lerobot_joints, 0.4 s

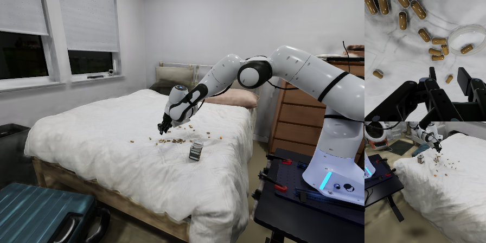R joints 4 64 -10 -72 5 161 5, 839 -57 88, 42 -11 -90, 18 98 -4, 35. Camera 172 800 564, 49 -80 -35, -84 -53 4
{"j1.pos": 4.1, "j2.pos": 64.0, "j3.pos": -10.1, "j4.pos": -72.3, "j5.pos": 5.2, "j6.pos": 161.2, "j7.pos": 5.3, "grip.pos": 40}

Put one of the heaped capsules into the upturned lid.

{"j1.pos": 7.7, "j2.pos": 73.2, "j3.pos": -17.0, "j4.pos": -63.6, "j5.pos": 5.1, "j6.pos": 166.5, "j7.pos": 13.3, "grip.pos": 40}
